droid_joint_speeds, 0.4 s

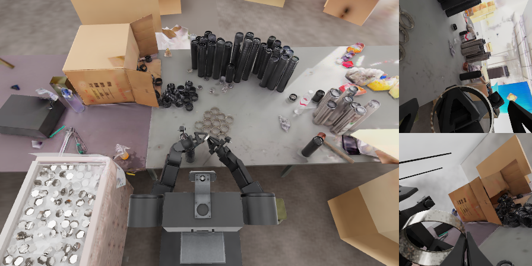R joints -12 16 25 -88 -52 29 -4, 457 -43 268, 65 68 34, 75 -49 -45, 2. L joints 14 -2 -16 108 74 23 -51, 442 -13 290, 52 -84 -17, -21 -31 93, 99. Camera -153 15 1311, 52 -1 -85, -1 -100 0

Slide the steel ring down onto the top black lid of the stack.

[0.00, -0.01, -0.01, 0.00, 0.00, 0.01, 0.00, 1.00, 0.00, 0.00, 0.00, 0.00, 0.00, 0.00, 0.00, 0.00]
